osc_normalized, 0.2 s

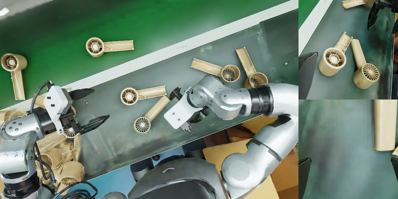R 157 -95 90, -22 29 -93, 93 35 -11, 79. L 250 114 208, 4 -88 -48, -88 -26 40, 80. Camera 222 -10 699, -1 0 -100, -33 -94 0

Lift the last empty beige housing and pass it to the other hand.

[-0.001, 0.168, -0.008, 0.143, 0.027, 0.047, -0.96, 0.000, 0.000, 0.000, 0.000, 0.000, 0.000, -0.96]
